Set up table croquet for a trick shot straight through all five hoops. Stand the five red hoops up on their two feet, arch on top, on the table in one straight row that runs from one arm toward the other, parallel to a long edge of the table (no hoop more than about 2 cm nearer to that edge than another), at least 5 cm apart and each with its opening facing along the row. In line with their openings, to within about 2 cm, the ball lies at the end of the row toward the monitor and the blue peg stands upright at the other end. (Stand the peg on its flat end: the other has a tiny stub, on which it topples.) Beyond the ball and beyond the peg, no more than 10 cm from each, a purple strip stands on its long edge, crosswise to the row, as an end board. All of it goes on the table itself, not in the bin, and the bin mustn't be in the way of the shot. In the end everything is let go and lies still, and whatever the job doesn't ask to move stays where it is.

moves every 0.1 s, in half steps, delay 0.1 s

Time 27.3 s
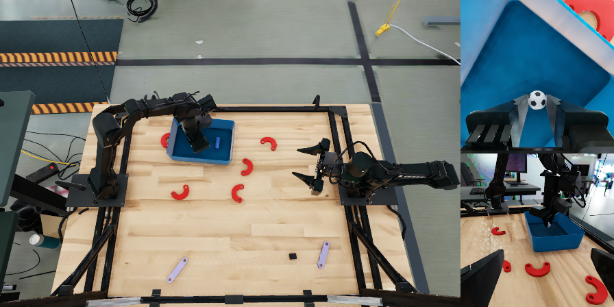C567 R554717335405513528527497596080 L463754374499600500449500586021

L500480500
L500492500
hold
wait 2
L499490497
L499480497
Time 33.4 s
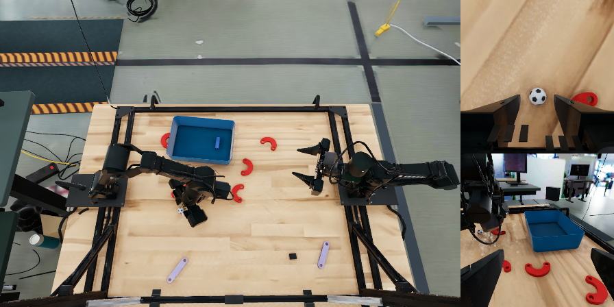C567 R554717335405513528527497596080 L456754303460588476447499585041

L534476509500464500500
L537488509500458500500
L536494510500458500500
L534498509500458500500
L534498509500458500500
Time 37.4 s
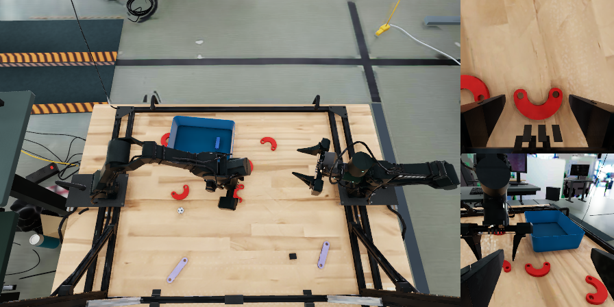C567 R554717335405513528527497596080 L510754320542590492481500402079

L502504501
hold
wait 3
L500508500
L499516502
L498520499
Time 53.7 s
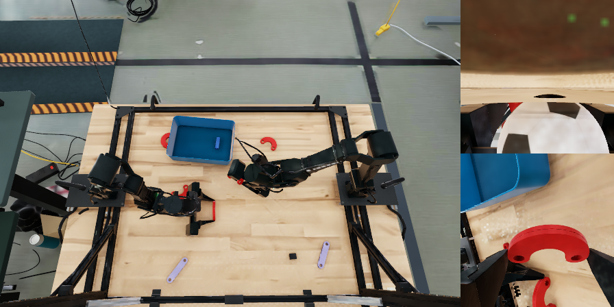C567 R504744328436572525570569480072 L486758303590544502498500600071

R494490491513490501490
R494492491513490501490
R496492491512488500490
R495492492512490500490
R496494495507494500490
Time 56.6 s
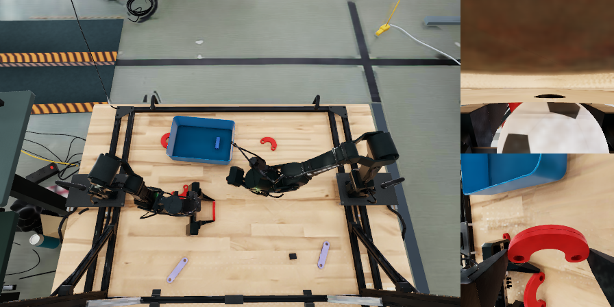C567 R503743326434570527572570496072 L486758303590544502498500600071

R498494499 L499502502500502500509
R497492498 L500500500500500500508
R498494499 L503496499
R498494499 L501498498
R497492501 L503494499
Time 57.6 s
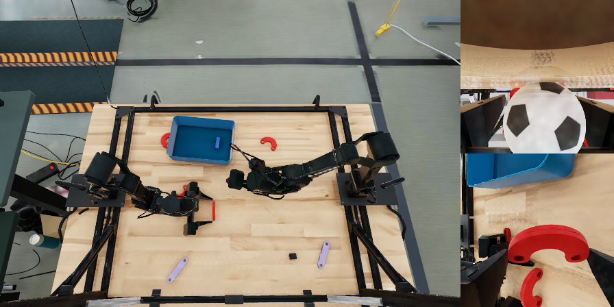C567 R503743324431568526571570506072 L484757303589545502499499600079

R498502492513488501490 L485472505
R499500494511490502490 L487478502
R499500494509490501490 L493478507505508503500
R497500493509490501490 L497478517509512505500
R498500492511490502490 L499478521510514506500
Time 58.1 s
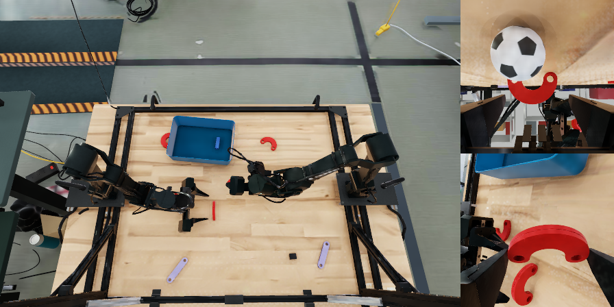C567 R503743322429565526570569520072 L480752305588547500502496600079

R498500492512490500490 L500478519510514506500
R499500494509492501490 L501480514509510505500
R497500493509492501490 L502482515509510505500
R498500492511490502490 L505480519510512506500
R498500492512488500490 L506478525512516507500
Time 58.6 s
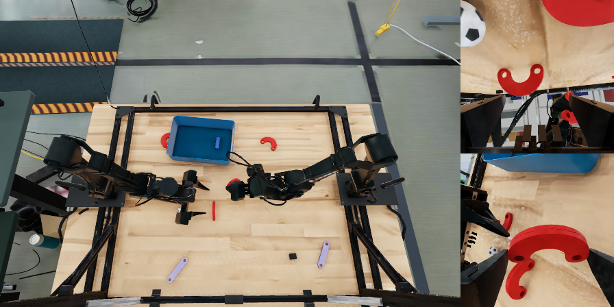C567 R503744320426563525568567532072 L480748310584554495513489599079

R498500492512488500490 L504480521510516506500
R498498492511490502490 L506482520510516506500
R499502490512488500490 L505484522511516509500
R496500491513488501490 L506482525513516510500
R498502492512490500490 L505482522512514507500
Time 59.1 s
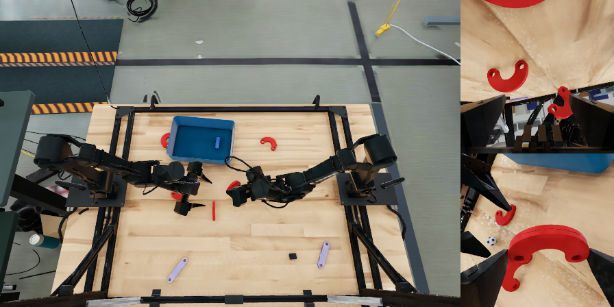C567 R503745318424560524563562547072 L481744316577562488529482594079

R498500492511488502490 L505484522510514506489
R498500492512488500490 L506486525512516507489
R498502492513486501490 L508486526514516508493
R498500492511490502490 L505488519510514506500
R498500492511490502490 L505490522510514506491
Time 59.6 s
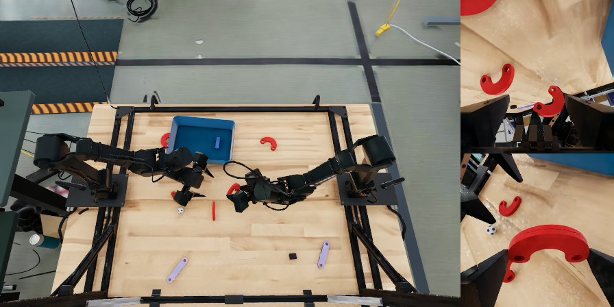C567 R502746316421558522558557558072 L481742321571569485541476588069

R497500489512488500490 L504490524511516509491
R497502489514486499490 L505488529515518509495
R498498492511490502490 L505492519510512506500
R500500493511490502490 L505492519510512506491
R498500492512488500490 L504494524511516509491
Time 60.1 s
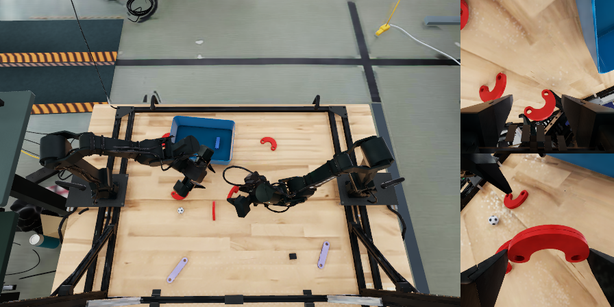C567 R502746314419555519552551569072 L482740327563576483554473580057

R497504489514486499490 L505492529514518511495
R498502492509490501490 L505494519510512506500
R497498493511490502490 L506494520510512506491
R498500492512488500490 L507496528511516509491
R497500489516486501490 L504494531514520511494
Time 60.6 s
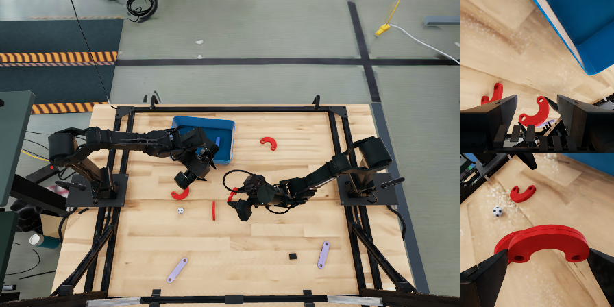C567 R502747312417554516544543579071 L483739333553583482567471568044

R498500492509490501490 L503496518510512506500
R499500490509490501490 L505496519510512506491
R499500490513488501490 L506496525512514507492
R497500489515486502490 L506496532515518509495
R497500493509490501490 L504498521510512506500
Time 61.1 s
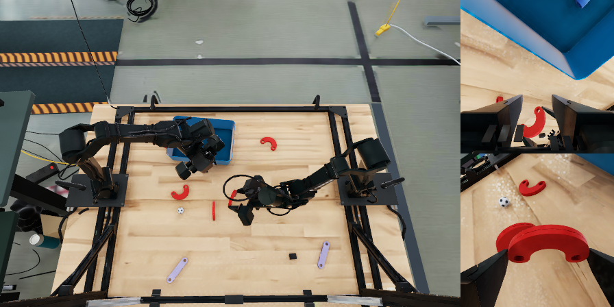C567 R502748310416553513536535587071 L483739339545588484577471557036

R500500493509492501490 L504498521509512508500
R499502490512488500490 L505498526511516509500
R497502489513486501490 L506498532515520509500
R498498492511490502490 L504498521510512506500
R497500493511492502490 L506500520510512506500
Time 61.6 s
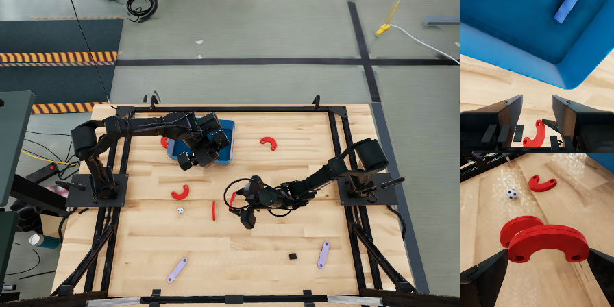C567 R502749308415552510527526593071 L484740345535593487586474544035

R497500489512488500490 L507502528514514508500
R499502490513486501490 L506502532514518511500
R498500492509490501490 L504500521510512506500
R498500492509490501490 L505500519510512506500
R498500492513488501490 L506506525513516510500
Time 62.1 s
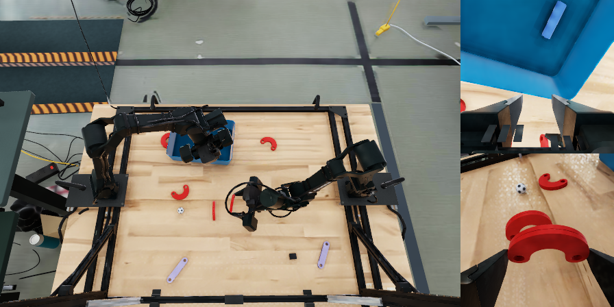C567 R502750306414551507518518597071 L485741350527596491592477531035

R497502489515486502490 L504506531514518511500
R498502492511490502490 L502504523510512506500
R500504493509490501490 L505504522510512506500
R499508490512488500490 L506506525511514509500
R497508489514488499490 L505508529513518510500
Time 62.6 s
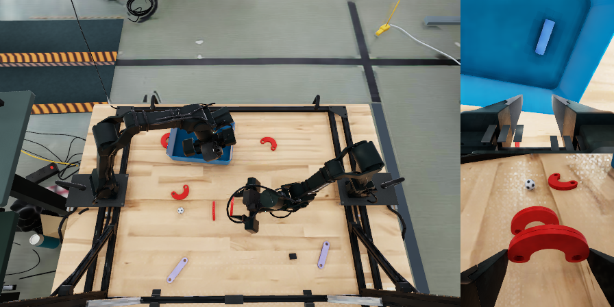C567 R502751304414550502507507600071 L485743357517599498597484516035

R498504492511490502490 L504506524510514506500
R499506494506494501490 L506506520510512506500
R499512497504496500490 L505508522510512506500
R498512496 L504508524512514507500
R497512498502496501490 L505508522510514506500
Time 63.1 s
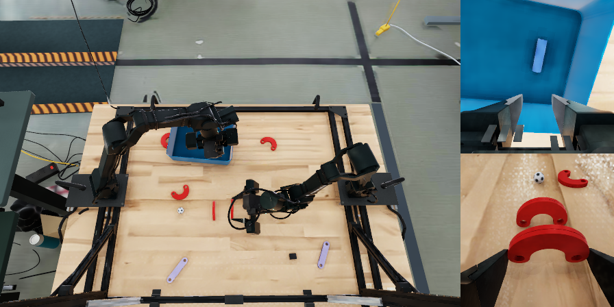C567 R502754303414550501501501600071 L486746362509599504599490503035

R498508499 L505504515509510505500
R498504496 L504506512507508504500
R498504496 L505504515507508504500
L503504514505508503500
R497500501 L504504512505506503500
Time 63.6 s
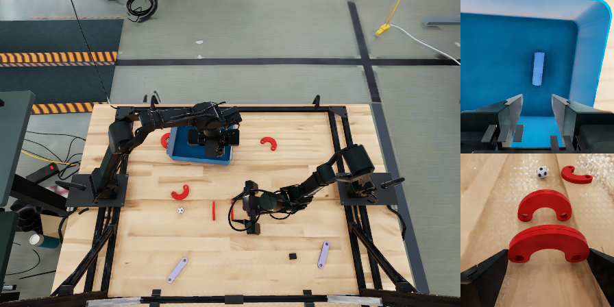C567 R502756302414550499499500600071 L486747365505599509600495495035

R497500501 L504504512505506503500
R497502501 L503502511506506501500
L504502509504506500500
R498500499 L505502508503504502500
R499500497 L504502509503504502500
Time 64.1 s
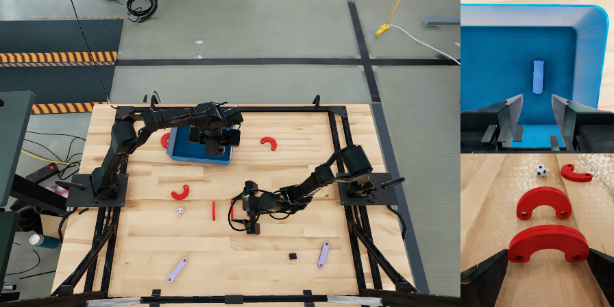C567 R502757302414550500499500600071 L487749368503599512599498490035

R498502499 L503504507
L503506507503502499500
R499502502 L502506504
L501506503
R498500499 L502508504502502501500
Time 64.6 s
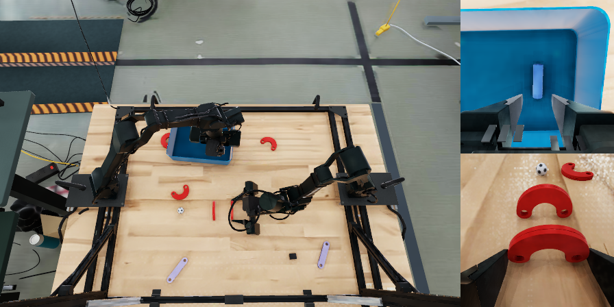C567 R502758302413550500499500600071 L487751369502599513599499489035

R498500499 L504506505
L503504502
hold
hold
hold
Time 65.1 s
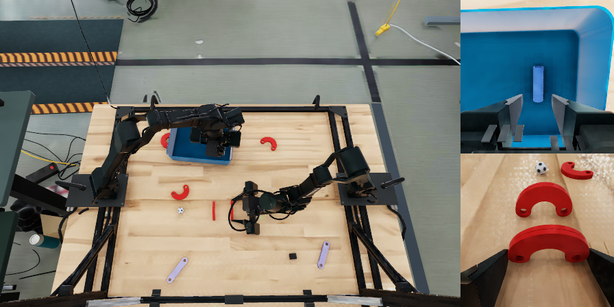C567 R502758302413550500500500600071 L487752369502599514599500488035

L502496501
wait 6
L503506499
L500514500
L500520500
L501522498
L501518498
L500518500
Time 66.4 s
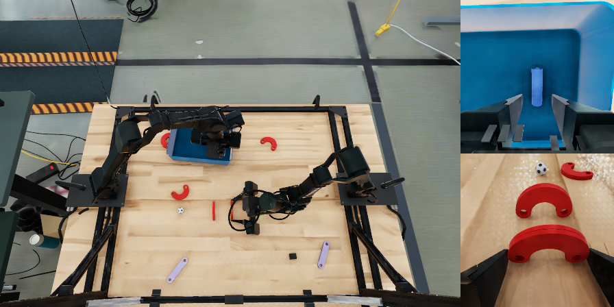C567 R502758302413550500500500600071 L487756369502599514599500488035

L497516501
L499512502
L500508500
L500506500
L500504500501500498465
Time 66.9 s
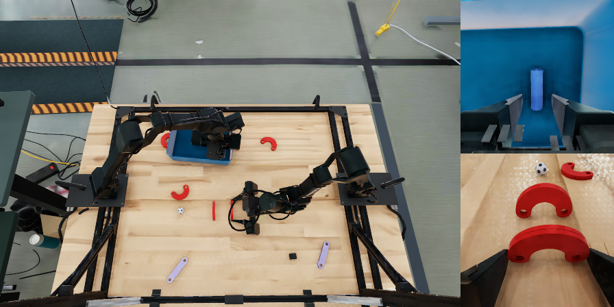C567 R502758302413550500500500600071 L487758369502599514599500488035

L498504499500500500465
L498500499502500501478
L500500500500500500488
L500502500500500500488
L498502499500500500488
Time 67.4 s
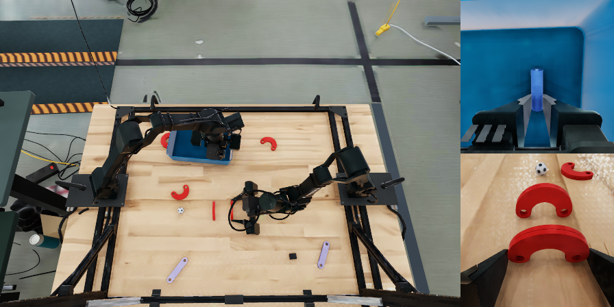C567 R502758302413550500500500600071 L487758369502599515599500487013

L498494499
L500488500
L500480500
L500476500
L500470500
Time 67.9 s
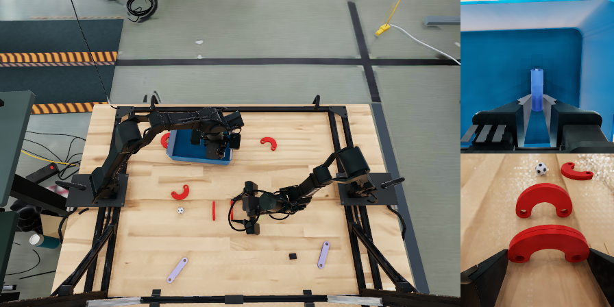C567 R502758302413550500500500600071 L487756369502599515599500488013

L500470500
L500480500
L500494500
hold
hold
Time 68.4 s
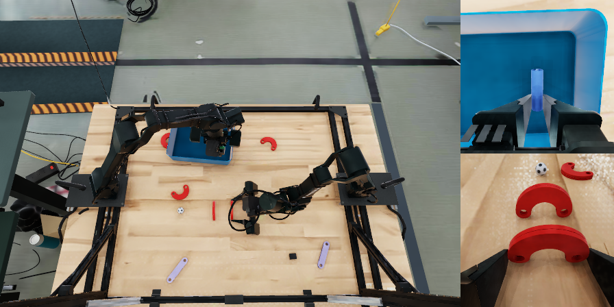C567 R502758302413550500500500600071 L487751369502599515599500488013

hold
R500500500501500498514
R500502500501500498509
R499500497500500500508
hold
hold
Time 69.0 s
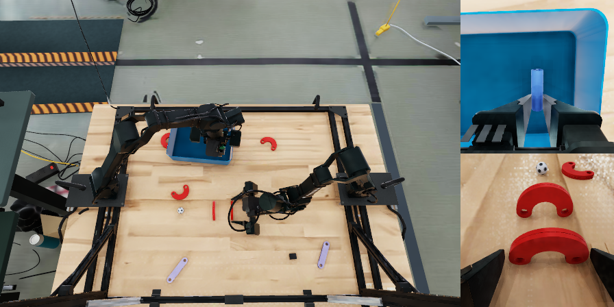C567 R502758302414550499499500600079 L487751369502599515599500488013

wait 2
R506492501 L501490498
R514484499 L502478497498498499490
R520480498 L508474491498494492490
R522480499498504499500 L517478484497490486490
R521480496 L519484481497488486490
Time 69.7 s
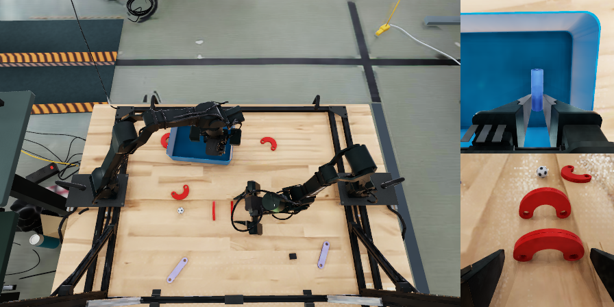C567 R504755302414550500500500600079 L488748368505599514599497490013

R518484497497504498500 L517484484496490488490
R515488491495508497500 L515486483496490488490
R517492484491514495500 L519488481495488485490
R517490480490516494500 L520486479493488484490
R517490480490516494500 L521484478493488484490
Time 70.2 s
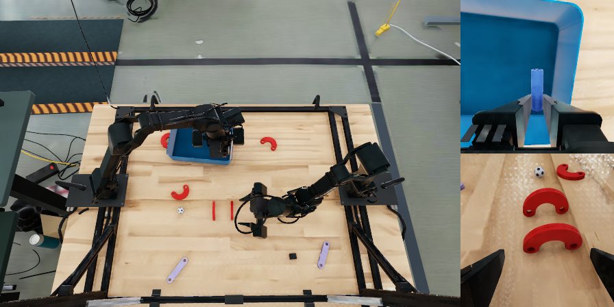C567 R509752299416553505509505599079 L493744363516598511599484501013

R512496488493510496500 L513490487496492491490
R509496489493510496500 L515490488496492491490
R511498486491514495500 L516488482494490487490
R514498481490516494500 L520486479492490483490
R513498482490516494500 L520486479492490483490
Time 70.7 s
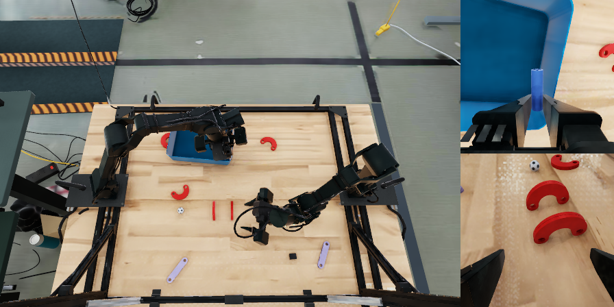C567 R512751295419558511521511597079 L497742359526596509596473511013

R507498488493510496500 L513490487495494490490
R507498488493510496500 L516490486494492491490
R511498486491514495500 L518490483493490489490
R514500481490516494500 L522488480491488485490
R513500482490516494500 L521488478491490485490
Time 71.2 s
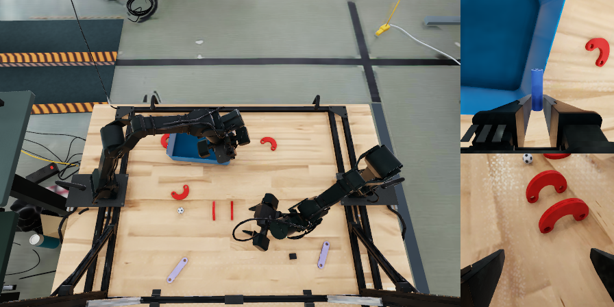C567 R515751291423562516533516593079 L502739355535593506591464520013

R509500489493510496500 L514492485494494491490
R509500489493510496493 L514492485494494491490
R511498486491514495493 L518492483491492488490
R516498482490516494500 L520490479488490485490
R516502482490516494500 L521490478488490485490
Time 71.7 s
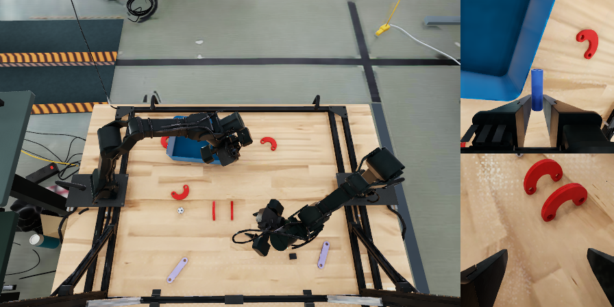C567 R518750288428567520544521587073 L506738351544590502586457529013

R509502489493510496500 L512494484492496490490
R509500489493510496494 L513494487492496490490
R513498487491514495494 L518494483488494488490
R517500484490516494500 L521492478487492487490
R517500484490516494500 L522492476487492487490
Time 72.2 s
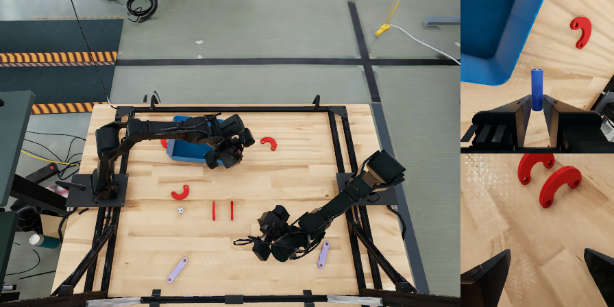C567 R521750284434571524555524580067 L510736346553585497579452538013

R511502490493510496500 L513494487491494492490
R514500490493510496493 L514496485491494492490
R516500486493512496493 L516496482487494490490
R518498483490516494500 L521492478485494486490
R518502485491516492500 L521494478485494486490
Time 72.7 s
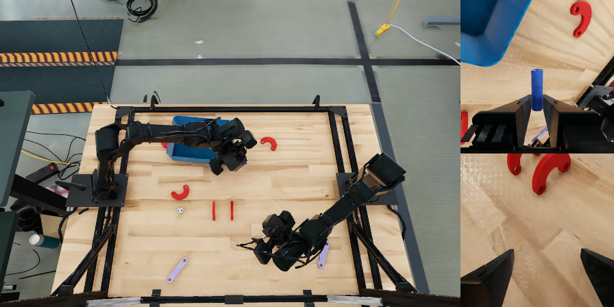C567 R525750281440575526564527572061 L515735342560579493572450547013

R512500491493510496500 L514494485491496492490
R512500491493510496493 L514496485490498494490
R517500487491512495493 L519496481487496490490
R520500482490516494500 L521496478484496488490
R523502486491516492500 L520498475483496490490
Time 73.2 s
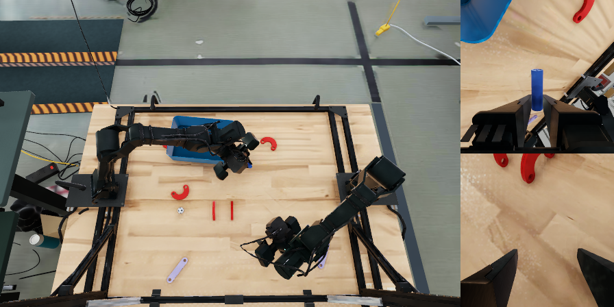C567 R529750278446579527572528563054 L519734338567573488566449555013

R514500492493510496500 L512500484490498494490
R515500491493510496494 L514498485490496494490
R519502488493512493494 L518498483486496492490
R522500483490516494500 L522498476483498490490
R522500488490516494500 L522496476483498490490
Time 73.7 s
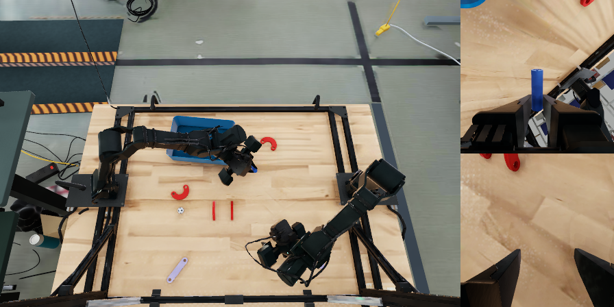C567 R534750275454584528581528551048 L524734333573565482560451563013

R515500491493512496500 L514498485488498493490
R515500491493510496494 L515500483487500494490
R521500489491512495494 L517502480485500493490
R525500490490516494500 L522498476482500491490
R526500488490516494500 L519498477482500491490
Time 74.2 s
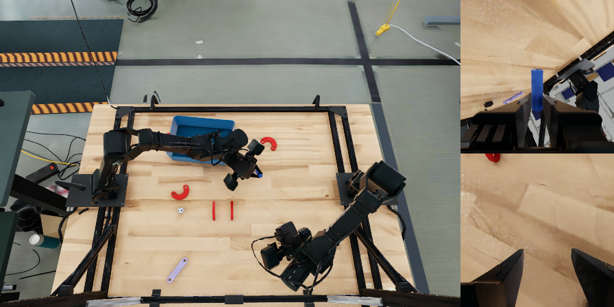C567 R539750273460588527588527540043 L528734328578558475556455570013

R518500490493510496500 L515498483487500494490
R517500492494510494500 L515500483487500494490
R522500490493512493500 L519500481485500493490
R526500488490516494500 L520502475483502494490
R526500488490516494500 L520502475483502494490
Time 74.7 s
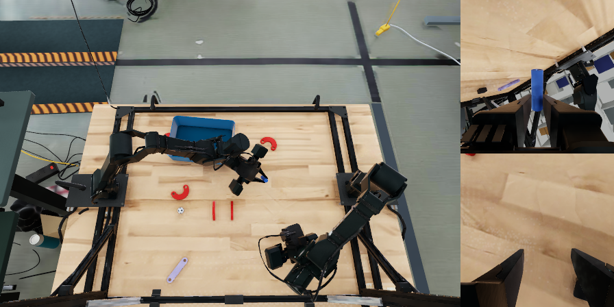C567 R544750270468591526593525528043 L533735323581550468553462576013

R518500490493512496500 L516500482485502493490
R520500491493510496500 L517502484487502494490
R524500491491512495500 L518504483484502495490
R527500491490514494500 L521502478483504494490
R527500491491516495500 L522502476483504494490
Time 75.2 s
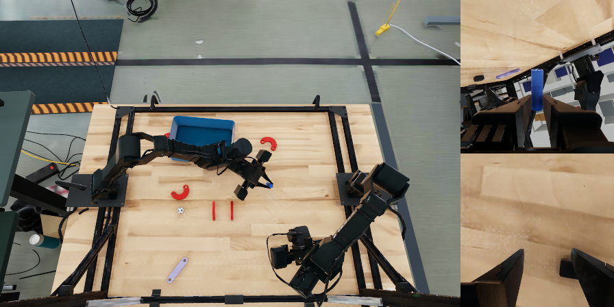C567 R549750268473594523596523517043 L537736319582542462553469579013

R523500493491512495500 L516502482486502496490
R523500493493512493500 L516504482486504496490
R525500494493512493500 L518506478486506496490
R529500492491514495500 L519508477483506497490
R529500492491514495500 L520506479483504497490
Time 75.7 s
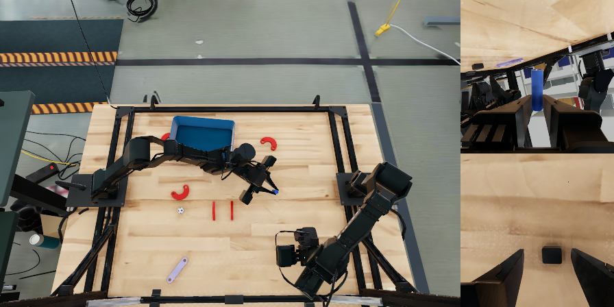C567 R556750266481596519598519503043 L542738314582532454554479581013

R526500492491512495500 L518504478486504496490
R525500494493512493500 L517508480485506498490
R526500492493512493500 L518510478485508498490
R528500493491514495500 L520512479485508498490
R529500492491514495500 L519510481485506498490
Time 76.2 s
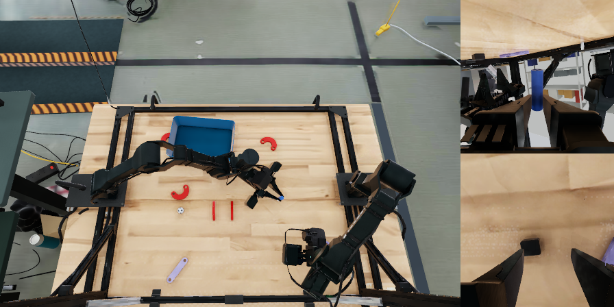C567 R562750264486598515599515492043 L546740309581525447557487581013

R528500493494514494500 L519510481485506498490
R518500494495508497500 L511504486492504498490
R519500495495508497500 L509506489494504499490
R523500493493510496500 L512510488491506499490
R528500493491512495500 L513512487491506499490
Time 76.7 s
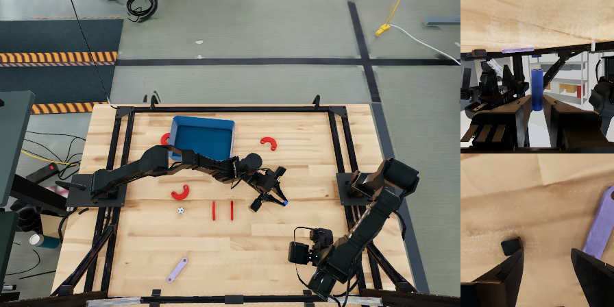C567 R567750263491599511598511482043 L550743305579518441560494580013

R525500494493512493500 L510512487491504499490
R522500495494512494500 L510512487493504500490
R518500494495510497500 L508506491494504499490
R518500494495508497500 L505504496
R517502496495506497500 L501506498
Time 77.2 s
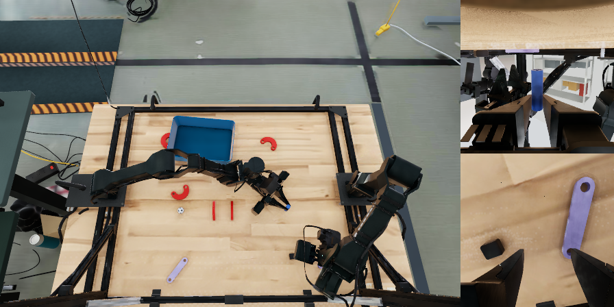C567 R573750261495600507596506472043 L552746302577514438563499578013

R515502495495508497500 L501506498
R514504497495506497500 L501504498
R513502498497506498500 L502506501
R511502497497506498500 L501504498
R511500497497506498500 L501504498
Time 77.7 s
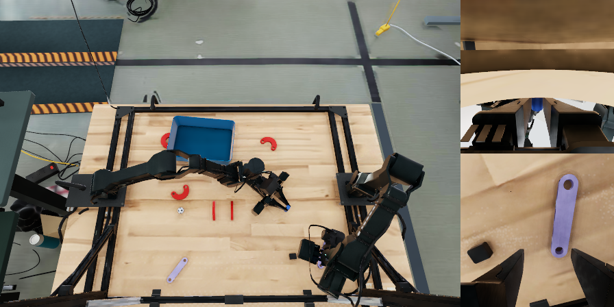C567 R576751260498600503594503466043 L553748302577513437563499577013

R510502499497504498500 L500504500
R511500497497504498500 L500502500
R508502498 L500504500
R507504500499504497500 L500504500
R504508500 L500504500
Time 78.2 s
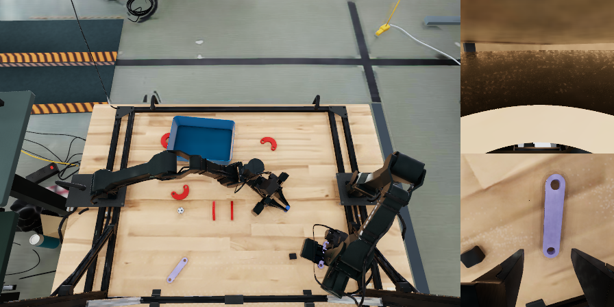C567 R578751260499600501593501463043 L553749302577514437563499577013

R503510499 L500504500
R504510498498502499500 L500504500
R504510498 L502504501
R504508500
R503506502
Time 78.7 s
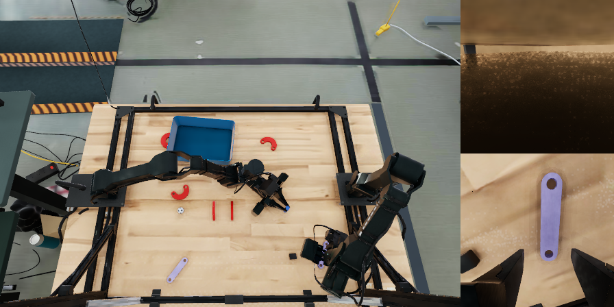C567 R579754259500600500592500462043 L553750302577514437563499577013

hold
hold
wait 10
R501506498 L500502500
R502514497
R504522498498500499500 L500502500
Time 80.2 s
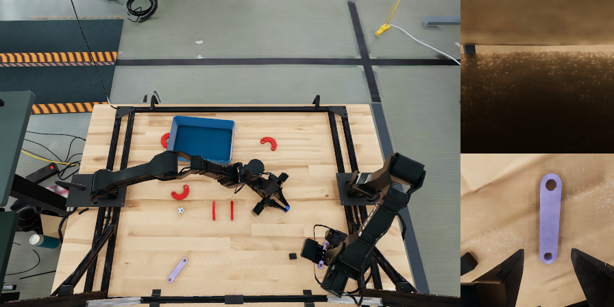C567 R580755259500600500592500462043 L553750302577513437563499577013

R503524499 L500504500
R502522501
R502518501
R500514500
R500512500
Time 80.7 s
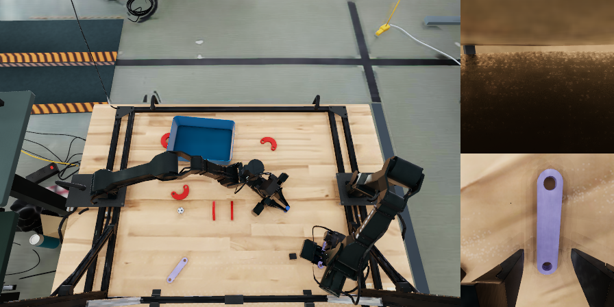C567 R580760259500600499592499461043 L553751302577513437563499577013

R502510501
R502506501
R500502500500500500460
R499502502500502500460
R502502501501500498471
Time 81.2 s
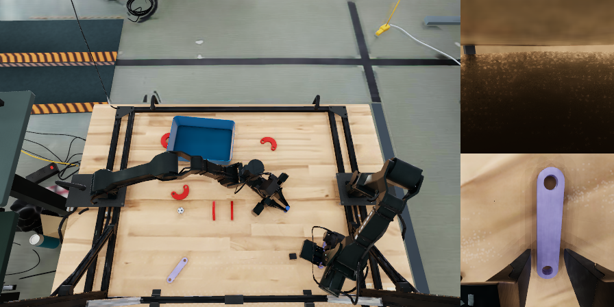C567 R580761259500600499592499461021 L553751302577513437563499577013

R502502501501500498480
R500502500500500500480
R500502500500500500480
R501496503
R500490500
R500492500
R500492500
R500490500
